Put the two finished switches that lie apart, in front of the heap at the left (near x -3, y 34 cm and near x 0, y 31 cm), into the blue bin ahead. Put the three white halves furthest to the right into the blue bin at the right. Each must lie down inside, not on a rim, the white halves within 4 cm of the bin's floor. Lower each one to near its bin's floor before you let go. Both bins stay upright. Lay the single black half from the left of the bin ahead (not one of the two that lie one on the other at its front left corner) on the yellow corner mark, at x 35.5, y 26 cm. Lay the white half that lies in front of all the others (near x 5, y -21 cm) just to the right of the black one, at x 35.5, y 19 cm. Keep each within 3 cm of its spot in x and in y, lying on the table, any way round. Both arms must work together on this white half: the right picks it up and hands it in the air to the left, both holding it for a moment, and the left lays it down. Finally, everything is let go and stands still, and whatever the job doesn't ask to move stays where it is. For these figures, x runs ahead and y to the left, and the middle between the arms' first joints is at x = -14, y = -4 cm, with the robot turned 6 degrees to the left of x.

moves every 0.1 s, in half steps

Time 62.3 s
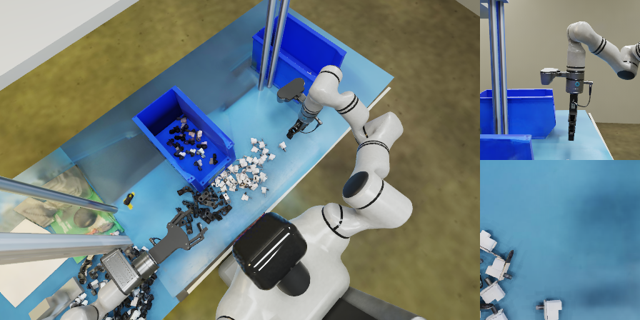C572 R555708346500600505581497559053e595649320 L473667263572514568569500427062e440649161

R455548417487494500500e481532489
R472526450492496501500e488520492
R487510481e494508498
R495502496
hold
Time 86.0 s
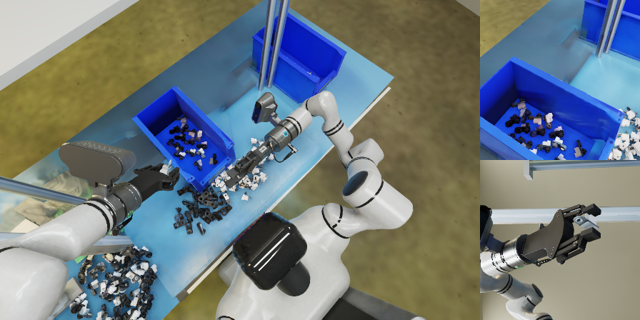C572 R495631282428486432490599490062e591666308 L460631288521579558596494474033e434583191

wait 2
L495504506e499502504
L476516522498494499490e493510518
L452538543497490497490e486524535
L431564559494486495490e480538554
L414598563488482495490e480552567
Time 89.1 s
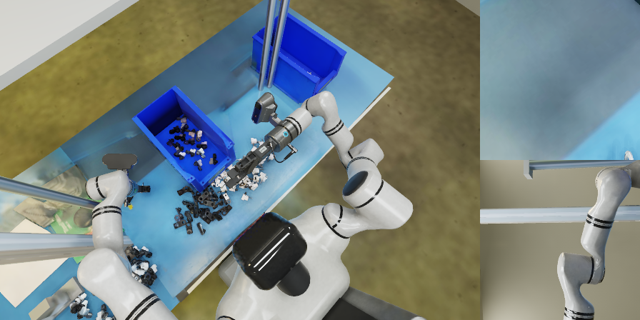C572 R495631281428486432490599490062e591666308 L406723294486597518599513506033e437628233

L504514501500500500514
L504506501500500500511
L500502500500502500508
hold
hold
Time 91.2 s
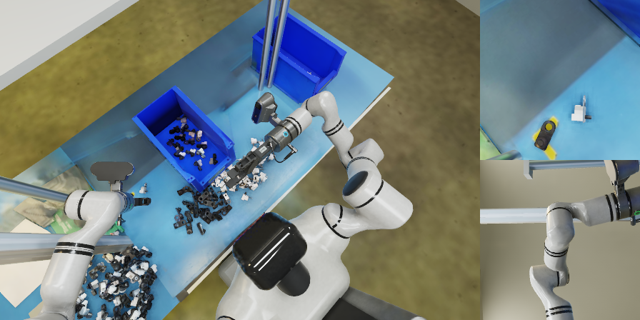C572 R495631281428486432490599490062e591666308 L417696279486597518599513505042e427605213

hold
hold
hold
hold
hold
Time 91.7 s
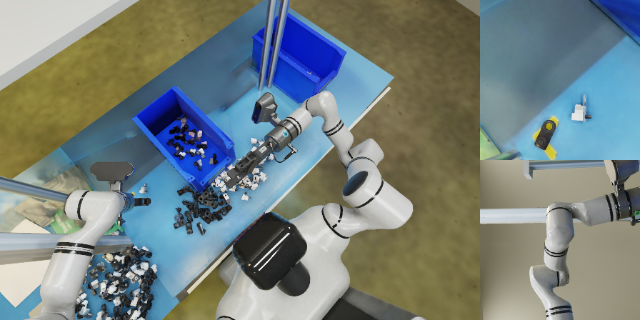C572 R495631281428486432490599490062e591666308 L417696279486597518599513505042e427605213

hold
hold
hold
hold
hold
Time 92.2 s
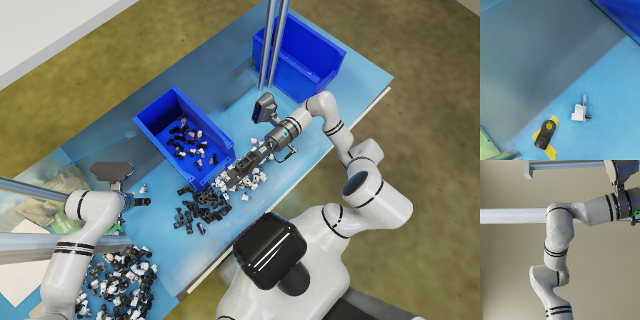C572 R495631281428486432490599490062e591666308 L417696279486597518599513505042e427605213

done
